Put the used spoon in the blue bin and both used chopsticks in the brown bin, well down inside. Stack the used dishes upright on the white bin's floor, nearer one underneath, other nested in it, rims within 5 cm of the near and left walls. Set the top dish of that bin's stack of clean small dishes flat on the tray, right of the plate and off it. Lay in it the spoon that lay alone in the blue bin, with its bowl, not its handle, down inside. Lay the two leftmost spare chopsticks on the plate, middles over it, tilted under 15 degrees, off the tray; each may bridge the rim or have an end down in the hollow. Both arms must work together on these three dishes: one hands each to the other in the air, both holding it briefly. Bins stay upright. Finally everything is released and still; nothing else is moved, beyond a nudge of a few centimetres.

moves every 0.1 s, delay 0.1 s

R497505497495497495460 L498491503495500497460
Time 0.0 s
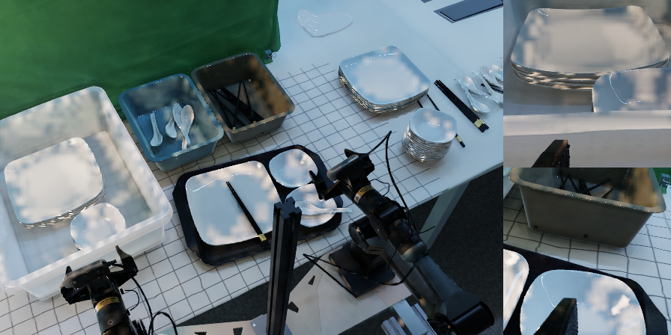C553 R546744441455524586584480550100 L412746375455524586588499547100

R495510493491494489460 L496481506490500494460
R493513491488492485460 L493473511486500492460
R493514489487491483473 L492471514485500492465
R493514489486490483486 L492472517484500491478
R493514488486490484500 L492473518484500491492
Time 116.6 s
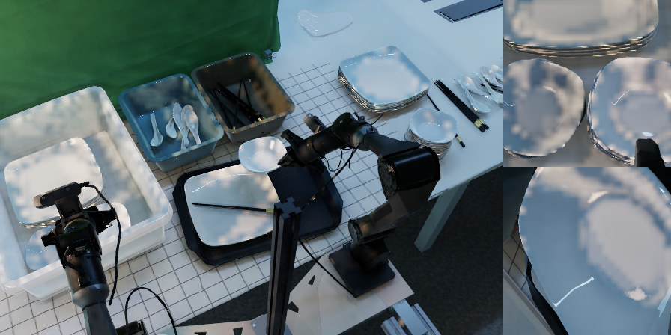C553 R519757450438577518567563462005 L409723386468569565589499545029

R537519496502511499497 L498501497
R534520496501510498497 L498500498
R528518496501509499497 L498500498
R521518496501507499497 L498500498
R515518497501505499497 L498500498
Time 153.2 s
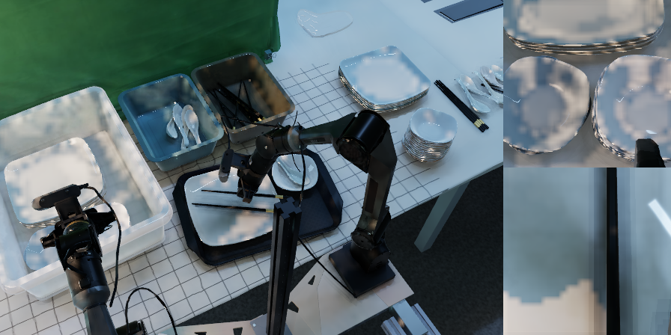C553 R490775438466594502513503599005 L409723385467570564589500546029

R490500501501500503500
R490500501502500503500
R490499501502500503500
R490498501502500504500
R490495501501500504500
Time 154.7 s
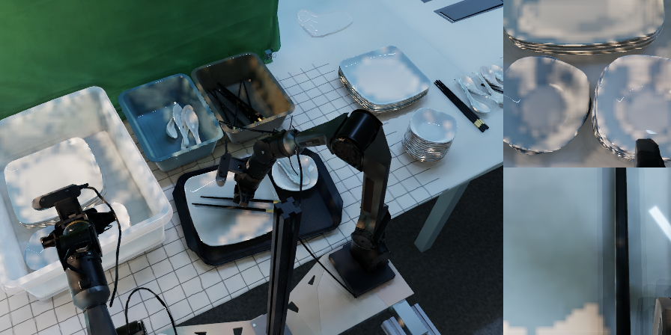C553 R487778437464593502513503599019 L409723385467570564589500546029

R499499500
hold
hold
R506484500
R512467499
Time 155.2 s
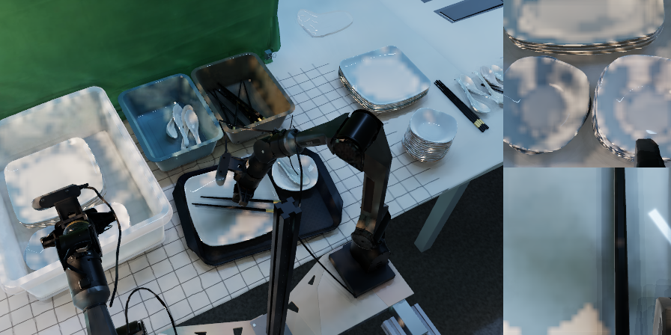C553 R487777437463593503513503599019 L409723385467570564589500546029

R520456499
R528454500
R535455501500501498500
R539456500501502499500
R542457500
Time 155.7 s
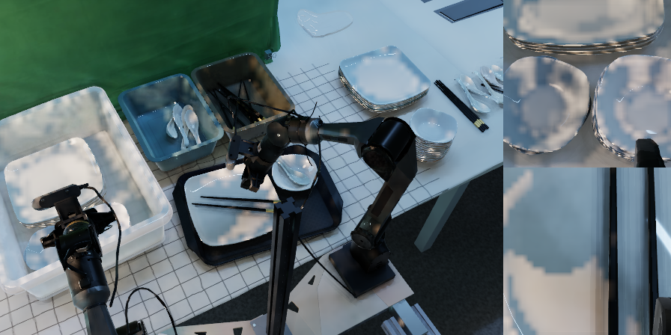C553 R494758437460592503512502599019 L409723385467570564589500546029

R543457499
R531473499
R518489500
R509500501
R505503502
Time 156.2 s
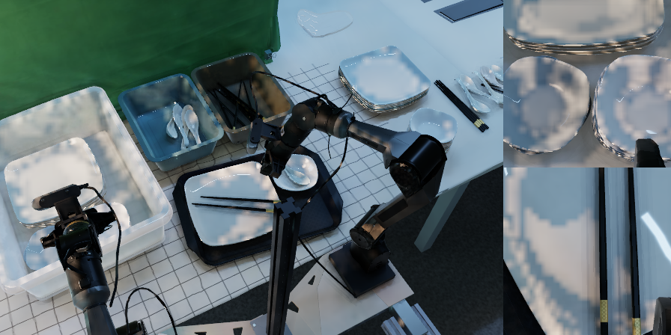C553 R505744436459591504513502599019 L409723385467570564589500546029

R504502502
R504502502
R503502501
R502502501
hold
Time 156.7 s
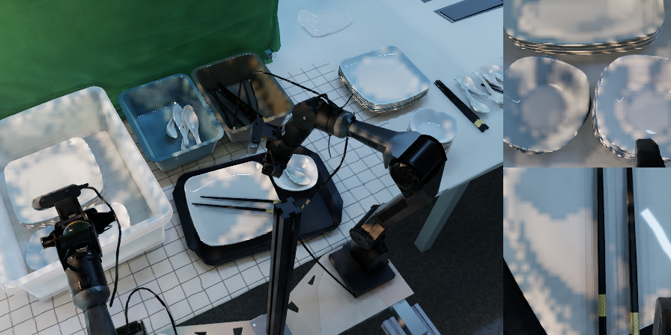C553 R506745437461592504513501599019 L409723385467570564589500546029

hold
hold
hold
hold
hold
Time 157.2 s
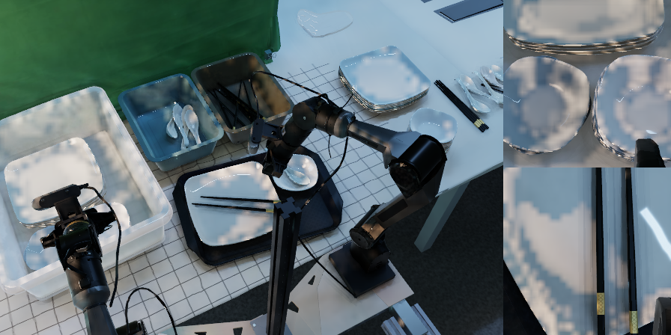C553 R507745437461592504513501599019 L409723385467570564589500546029

hold
hold
hold
hold
hold
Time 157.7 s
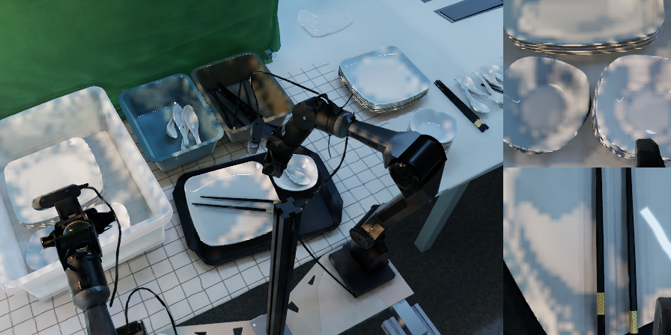C553 R507745437461592504513501599019 L409723385467570564589500546029

hold
hold
hold
hold
hold
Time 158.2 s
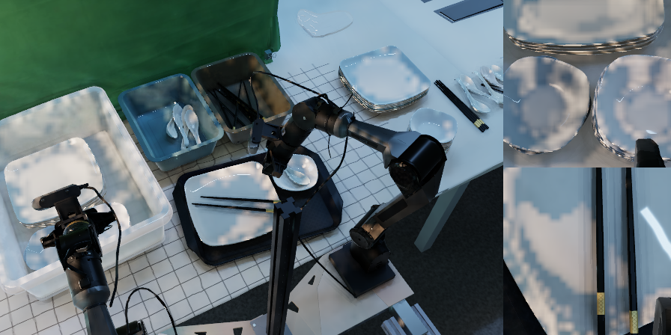C553 R507745437461592504513501599019 L409723385467570564589500546029

done
